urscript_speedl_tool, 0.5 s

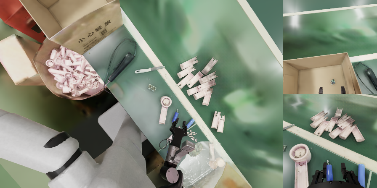R 218 677 -201, 36 50 79, 91 1 -42, 34. L -274 408 358, 51 81 30, 50 0 -86, 45. Camera 762, 1 100 -7, 100 -1 0

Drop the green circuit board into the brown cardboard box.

halt
